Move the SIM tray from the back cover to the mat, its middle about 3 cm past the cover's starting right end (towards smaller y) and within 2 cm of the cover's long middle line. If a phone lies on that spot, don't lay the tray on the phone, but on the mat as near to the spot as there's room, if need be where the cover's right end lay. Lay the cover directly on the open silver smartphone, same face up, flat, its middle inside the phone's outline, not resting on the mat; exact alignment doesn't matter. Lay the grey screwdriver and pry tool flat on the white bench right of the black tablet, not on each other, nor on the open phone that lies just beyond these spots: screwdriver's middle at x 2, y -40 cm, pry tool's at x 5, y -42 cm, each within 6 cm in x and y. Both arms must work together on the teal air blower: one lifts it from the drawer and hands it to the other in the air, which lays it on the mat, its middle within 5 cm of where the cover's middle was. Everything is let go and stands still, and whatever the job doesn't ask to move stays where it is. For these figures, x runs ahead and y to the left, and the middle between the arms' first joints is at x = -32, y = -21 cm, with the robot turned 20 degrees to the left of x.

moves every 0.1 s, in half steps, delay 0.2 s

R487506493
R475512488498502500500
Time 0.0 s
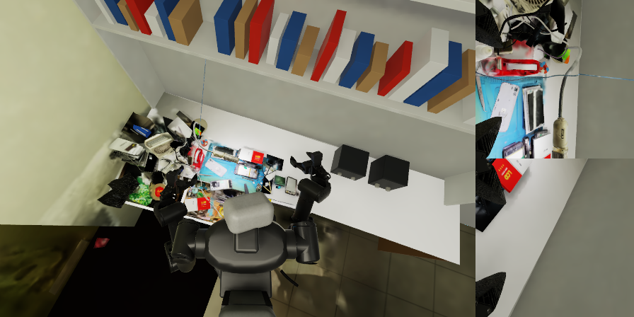C571 R588786358478558578596501527093e573778242 L425786331526559577595498469092e429775213

R446526477496506498493
R425536467494508499493e467506451
R399546457492506501488e458504438
R395550452492506499491
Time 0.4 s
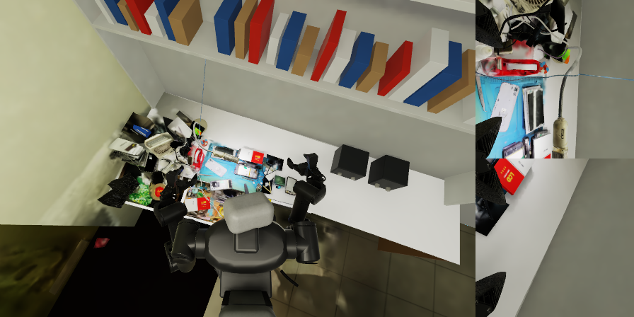C571 R582789355482560578597501522090e569779238 L425786331526559577595498469092e429775213

R387552451492506501487
R386552447492506501491
R388552446492506499488
R388552446490506499491
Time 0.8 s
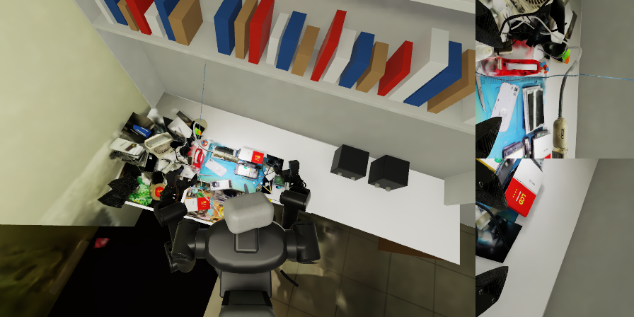C571 R563799346487564576599501516077e562779226 L425786331526559577595498469092e429775213

R390552446488506499488
R394552444488504499492
R398556437480500498490
R401560433474496498493
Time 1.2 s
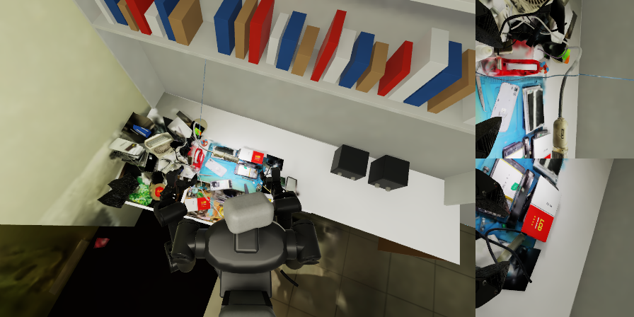C571 R542809336493569572600500510064e560778217 L425786331526559577595498469092e429775213

R411554434470492497491
R417556428463490493494
R429550434461486494494
R435550434459484494500e507508576
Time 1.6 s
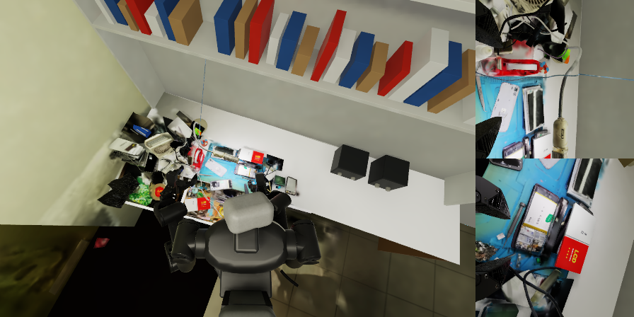C571 R523820322493582557599500512054e559778220 L425786331526559577595498469092e429775213

R453540450467488495500e506506560
R467530465478490496500
R485514485490496497500
R492504497e505500508
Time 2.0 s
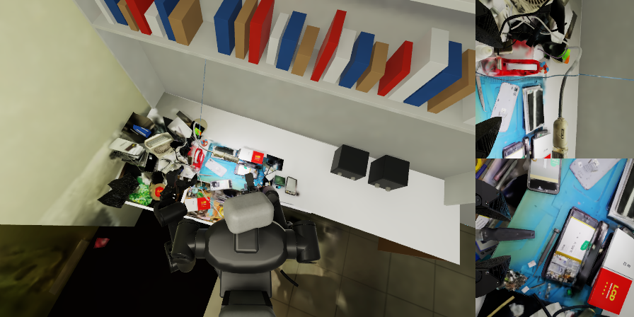C571 R512829310492593536598500520050e560780231 L425786331526559577595498469092e429775213

Re511500505
hold
hold
hold
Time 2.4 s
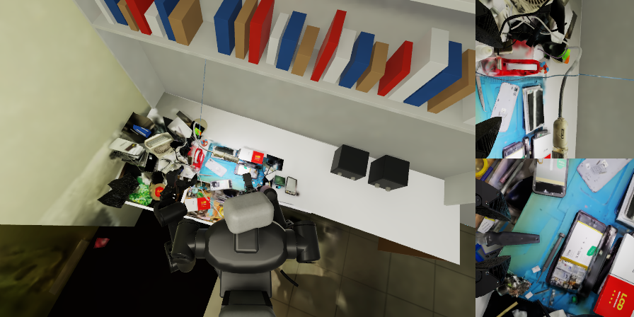C571 R511830309493594533598500521050e560780233 L425786331526559577595498469092e429775213

R499512506500500500494
R499526510500500500494
R500546518500502500489e549498525
R498558524500502500492e555498533
R504552518502498496494
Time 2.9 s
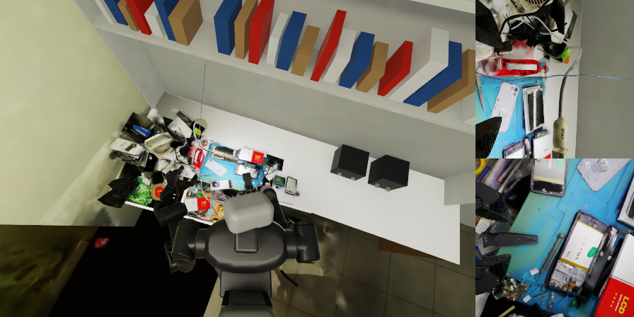C571 R510833311492594533598501520045e562780234 L425786331526559577595498469092e429775213

R501538510
R498524504
R502516504e530496521
R500506502500500500472e532494521
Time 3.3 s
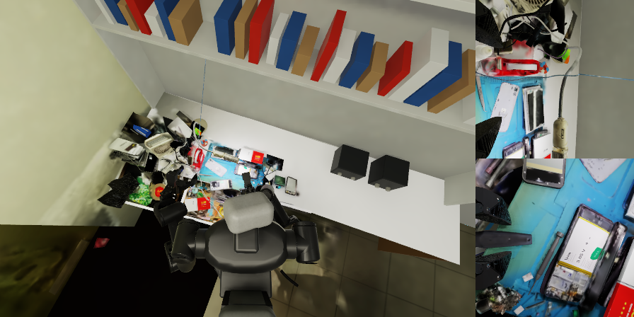C571 R510843314493594533598500520038e569779239 L425786331526559577595498469092e429775213

R504502502500500498472
R502502498500500498479
R504500498500500498488
R502500498500500500488e519496512
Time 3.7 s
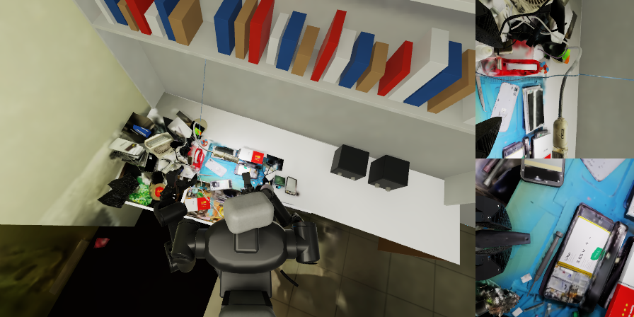C571 R510843314493594534598501520023e573778241 L425786331526559577595498469092e429775213

R500500498500500500488e523494514
R507488505
R505474510
R506452520
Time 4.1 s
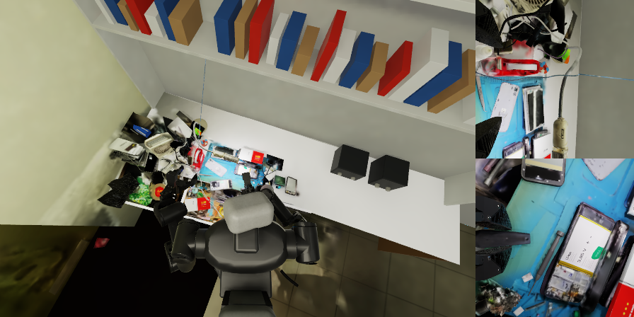C571 R510843314493594533598500520023e575778243 L425786331526559577595498469092e429775213

R507438527
R505444528e513492535
R504458522e524490536
R505480512
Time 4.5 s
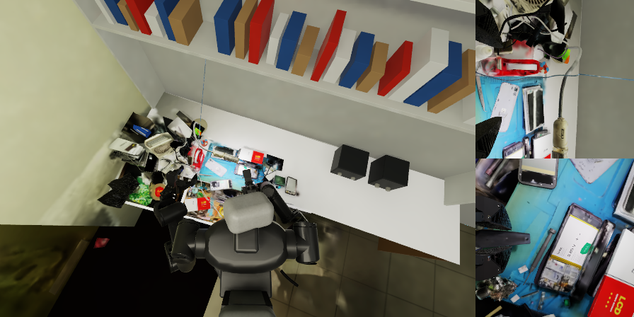C571 R511834317493594533598500520023e574778246 L425786331526559577595498469092e429775213

R500492504
hold
hold
hold
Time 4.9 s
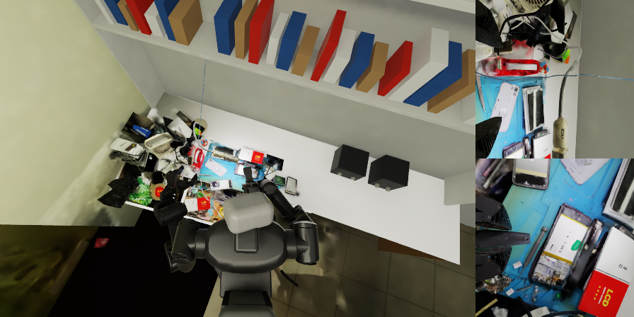C571 R512831319493594533598500520023e578776250 L425786331526559577595498469092e429775213

R514494497500496500490
R530490495500490500490
R564484492500480500490
R585480488502472500490e610456512
R609484482504462498490e637434509
R618490473502454498490
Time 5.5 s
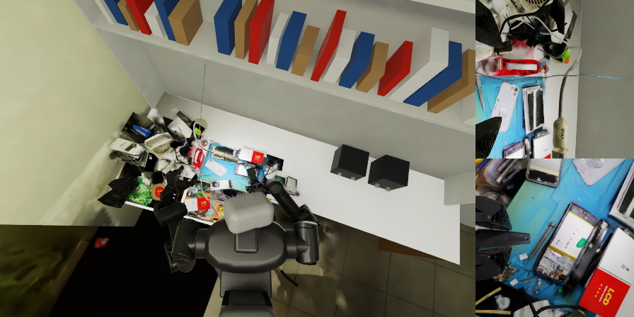C571 R519828316488594531595501531023e587773250 L425786331526559577595498469092e429775213

R623496466502450498490
R628498468504450498490
R627500458502446496490e640340473
R634500453502440496490e634304473
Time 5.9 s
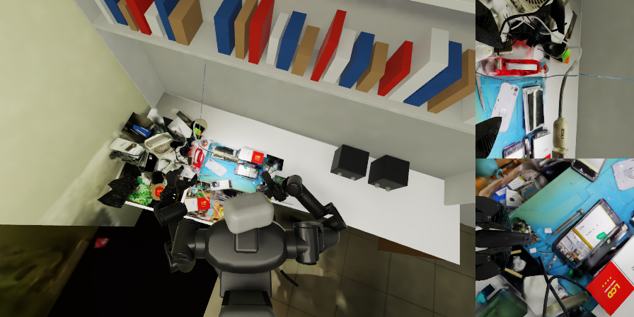C571 R540827310478594527581502559023e612757249 L425786331526559577595498469092e429775213

R645502442500434496490e611286467
R648504432497430494490e579290466
R645522424495434492490e546326476
R638540429495452490490
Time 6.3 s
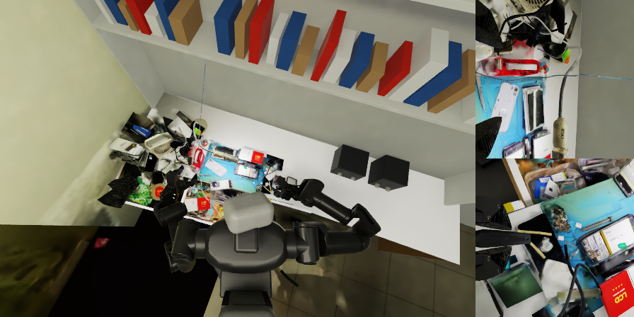C571 R561827305468592521555500583023e632729243 L425786331526559577595498469092e429775213

R588562451496478496490
R557576464496494496490
R522564474
R511546485
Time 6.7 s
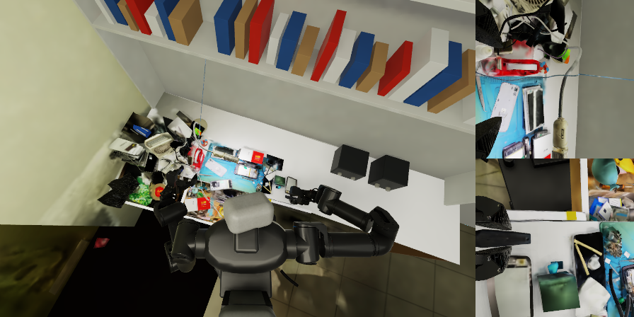C571 R583835295467594511529499596023e637709240 L425786331526559577595498469092e429775213

R502526496
R500518496
R500508498500498500514
R500504498500500500513
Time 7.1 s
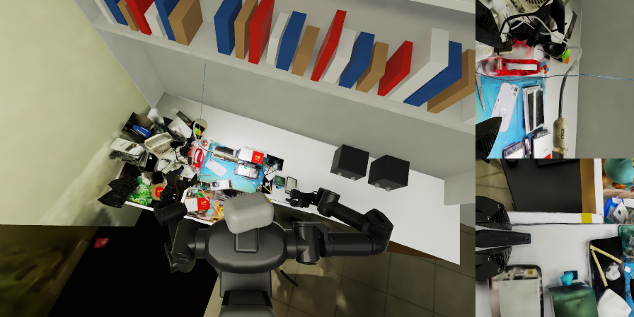C571 R585843293467594510529500596023e636715240 L425786331526559577595498469092e429775213

R500502500500500500511
R500502498500500500505
hold
hold
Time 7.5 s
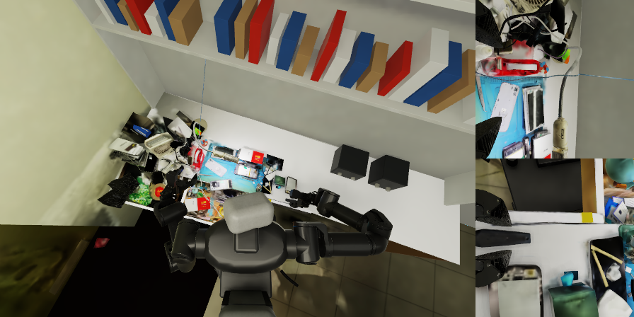C571 R585843293467594510529500596034e636716240 L425786331526559577595498469092e429775213

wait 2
R502484500
R504466500
R493434507
R479408516506500499500
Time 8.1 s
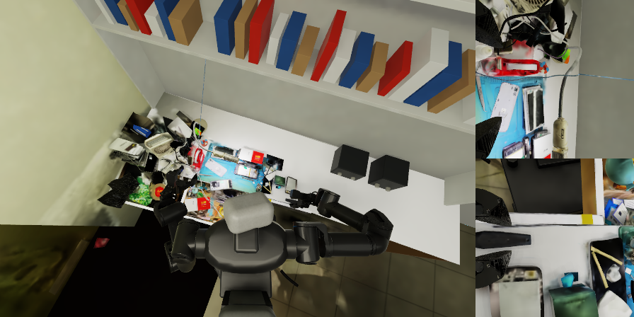C571 R585842292467594509529501596035e636714240 L425786331526559577595498469092e429775213

R437430538512498497500
R402466552514498495500
R365484561518498498500
R368488565518498498500
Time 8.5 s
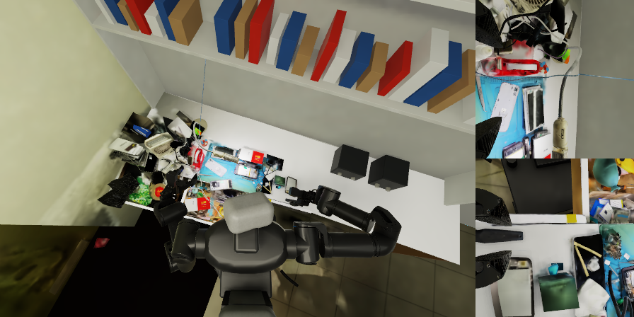C571 R579830295471595513529496596035e636709241 L425786331526559577595498469092e429775213

R367492563518498500495
R367492561518498500495
R369494555516498498495
R369494557516498498500e398612568
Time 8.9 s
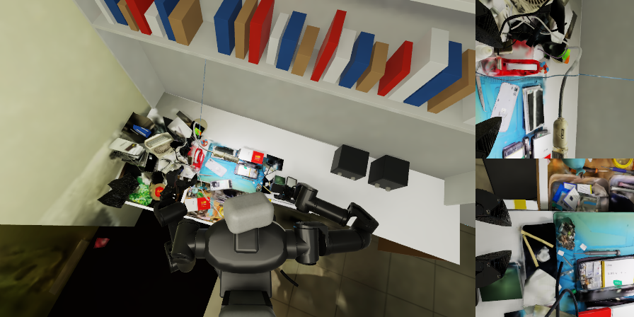C571 R555829308474594524529484594034e629735247 L425786331526559577595498469092e429775213

R379494554514498497500e398590566
R390498545512498497500
R419498536510498499500
R448500525506500497500
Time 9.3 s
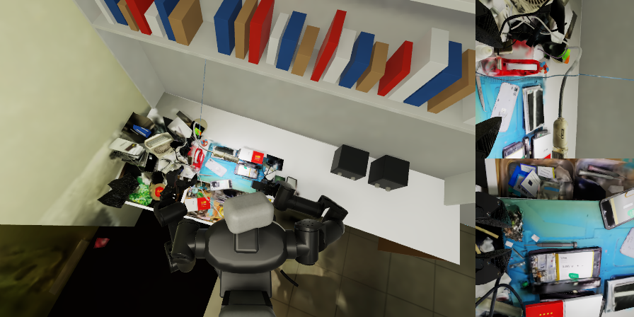C571 R531829318476591534528473592030e611756259 L425786331526559577595498469092e429775213

R481500512
R490498505
R504500502
hold
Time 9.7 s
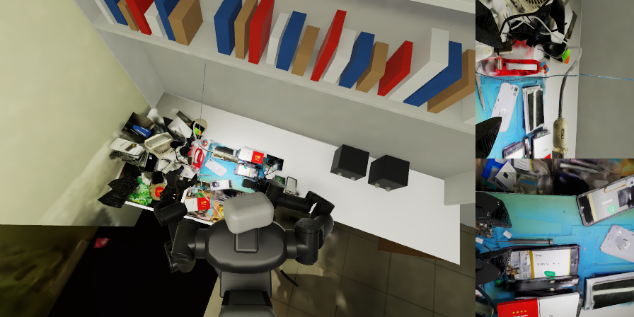C571 R521829322477590537527470591030e601761265 L425786331526559577595498469092e429775213

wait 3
R501512508500500500494
R497524514500500500494
R494544523500500500491
R489558527500498500493
R492552519
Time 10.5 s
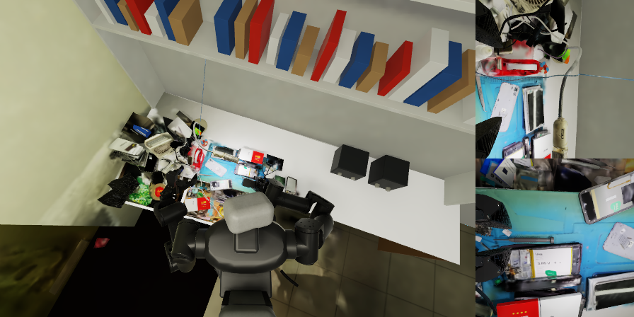C571 R521832324477590537527470591025e600761265 L425786331526559577595498469092e429775213

R495538513
R493522507
R498516502
R496510500500500502481
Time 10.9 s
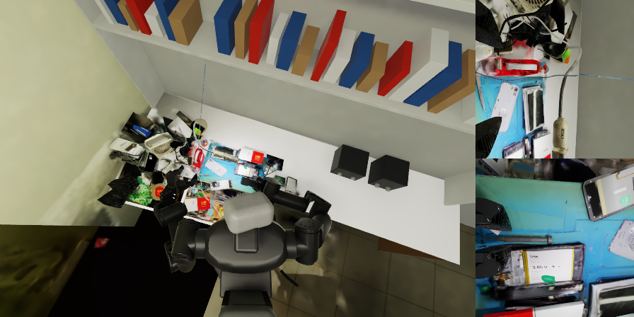C571 R520841328477590537526470592020e598762266 L425786331526559577595498469092e429775213

R498508498500500500481
R502508496498500500488
R502506496498500500493
R502504496500500500493
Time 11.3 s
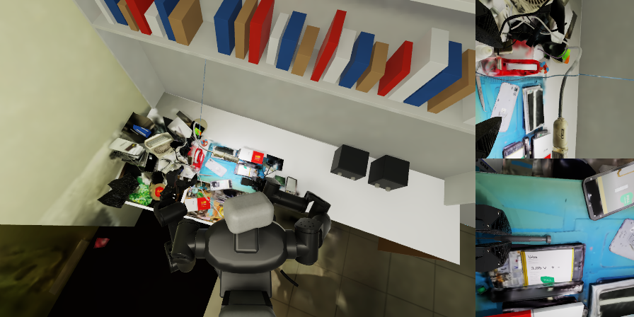C571 R519842329476590537526469591008e598763266 L425786331526559577595498469092e429775213

R504504496498500498493
R501492494
R501478492
R493454491
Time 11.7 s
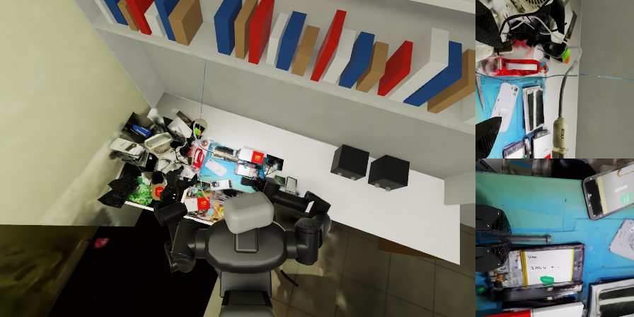C571 R520842329477590537526469591008e598762266 L425786331526559577595498469092e429775213

R489436493
R490440497
R490454499
R494474501
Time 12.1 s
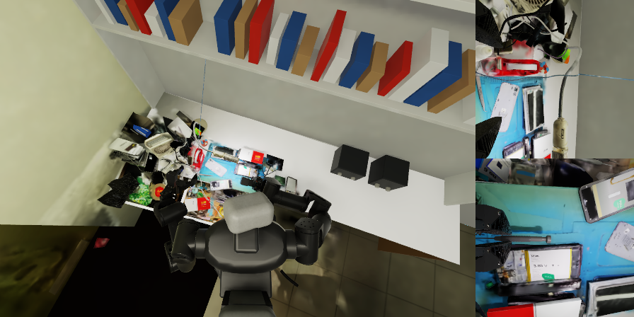C571 R519834326478591536526470592008e598762267 L425786331526559577595498469092e429775213

R494486503
R496494502
R496496502
R496496502
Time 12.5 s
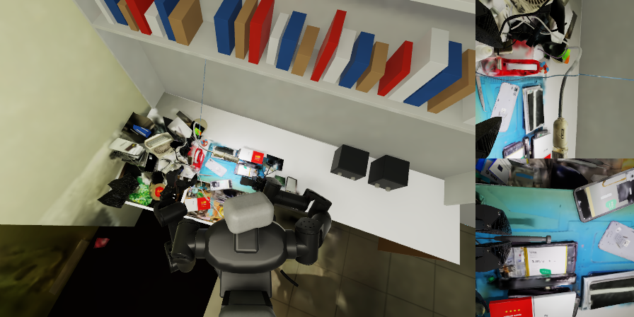C571 R519830326477590536526470592008e598761268 L425786331526559577595498469092e429775213

R496496502
R496496502
R496496500
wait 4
R511496493
R525492486
R551490471
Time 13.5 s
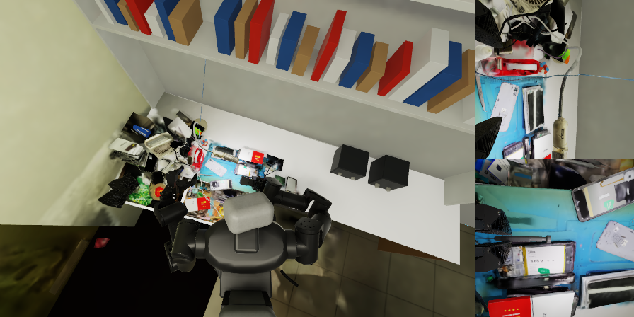C571 R519829326477590536526470592008e599761268 L425786331526559577595498469092e429775213

R571488461
R592490455
R604494452
R614502453500500500493
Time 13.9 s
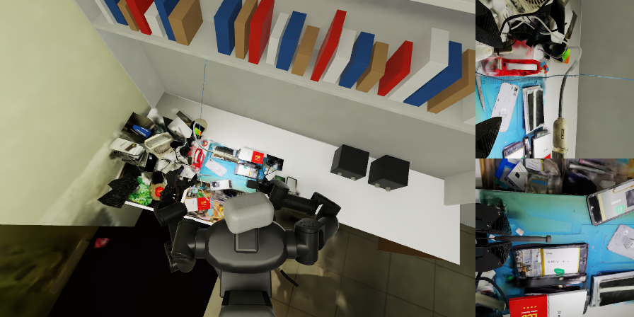C571 R529827320476590537526470592008e609756261 L425786331526559577595498469092e429775213

R614506453
R622508454500498496493
R620508452
R614524457
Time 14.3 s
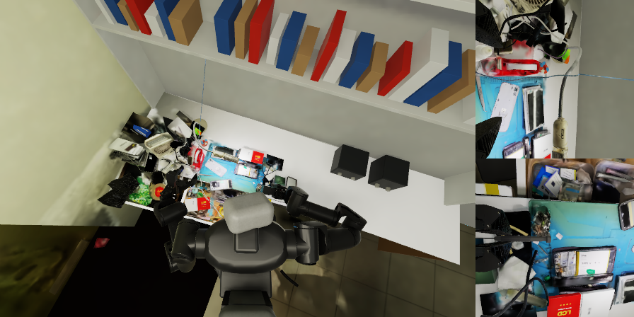C571 R550826312475589537525469592008e626740246 L425786331526559577595498469092e429775213

R611542459
R581562466
R556576475
R525562484
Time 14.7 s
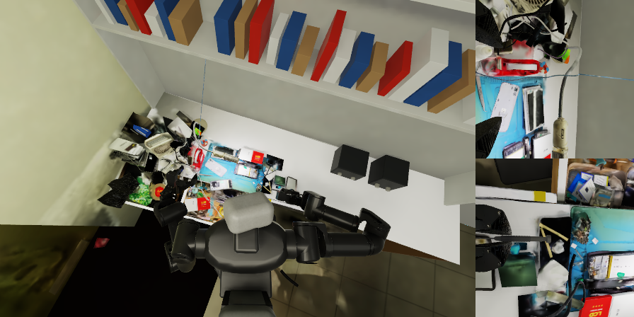C571 R569831305475589538524468592008e636720239 L425786331526559577595498469092e429775213

R513546489
R503526494
R501518494
R502506496498498500516
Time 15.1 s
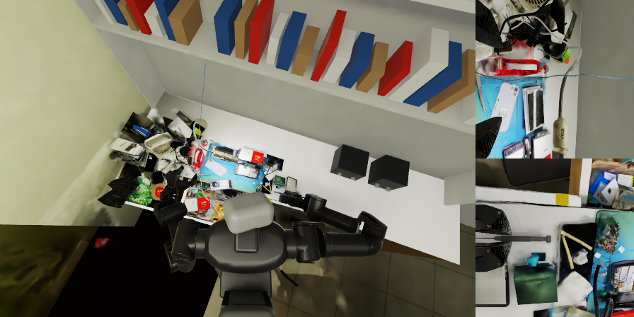C571 R574841303476590537524469592008e635722238 L425786331526559577595498469092e429775213

R502500496498498500516
R504498498500500500514
R502500498500500500506
hold
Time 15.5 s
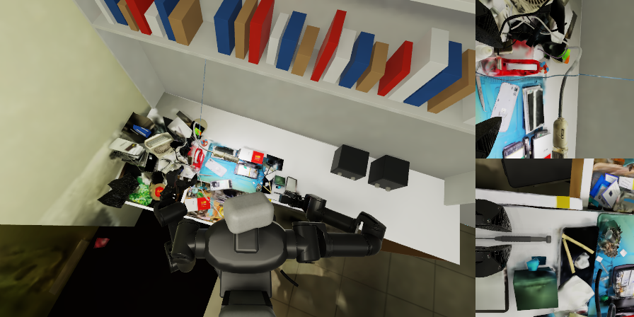C571 R574842302475590536524470592020e635723238 L425786331526559577595498469092e429775213

hold
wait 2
R500486498496496504500
R498470498495492509500
R499438506492484517500
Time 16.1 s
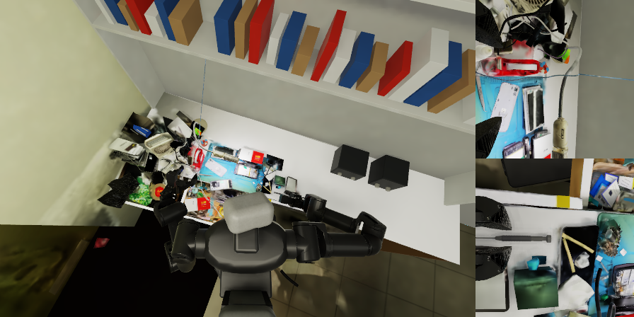C571 R574842302474590535524470593023e635722238 L425786331526559577595498469092e429775213

R491414511486476525500
R492404523498458520509
R480404526512442517509
R470438523528436503518 Le487494495
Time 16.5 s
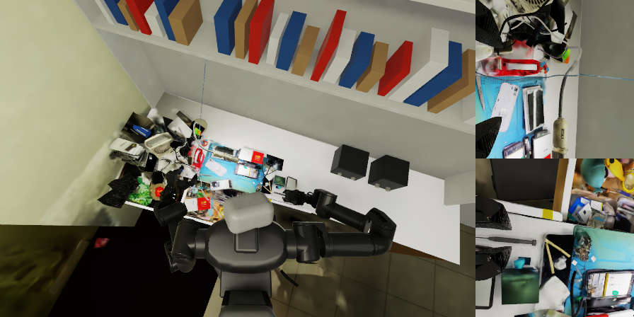C571 R570829301456587523512481597024e637710240 L425786331526559577595498469092e429775213

R471470529542436494514 Le485494493
R458482522546436494521 L496500498
R460484526550436493515
R458484526552436493521
